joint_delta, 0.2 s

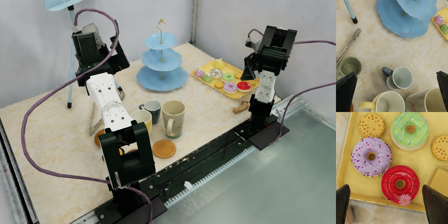R joints -65 67 42 -51 -54 -73, 196 -440 111, 79 22 -58, 26 -97 0, 80. L joints -12 57 63 -25 28 -16, 295 160 320, 73 -62 -29, -50 -77 40, 89. Camera -439 467 797, 61 -44 -66, -59 -81 0

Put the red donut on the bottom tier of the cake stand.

R497512491514496489499
